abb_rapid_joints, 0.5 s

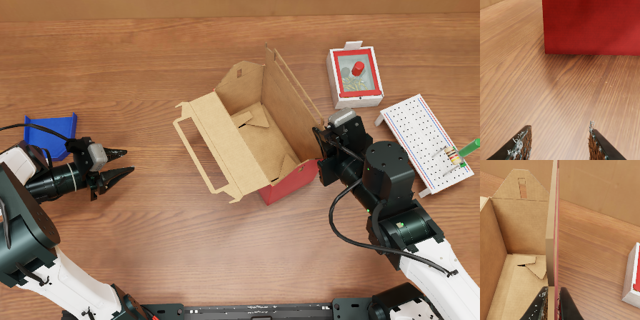R joints 19 58 31 5 -7 -7, 325 -120 216, 83 41 -38, 46 -88 7, 3. L joints 33 115 63 -58 68 112, 320 272 98, 39 -85 -35, -91 -42 1, 39. Camera 29 36 910, 33 -1 -94, -3 -100 0
T_ROB_R: MoveAbsJ [18.7,58.4,30.8,5.2,-7.2,-7.3], vmax, fine, tool0;
T_ROB_R: g_MoveTo 2.5;
T_ROB_L: MoveAbsJ [32.8,115.2,62.6,-58.2,67.9,112.0], vmax, fine, tool0;
T_ROB_L: g_MoveTo 39.4;

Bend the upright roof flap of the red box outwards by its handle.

T_ROB_R: MoveAbsJ [12.9,60.9,30.9,6.0,-16.9,0.1], vmax, fine, tool0;
T_ROB_R: g_MoveTo 0.0;
T_ROB_L: g_MoveTo 39.8;
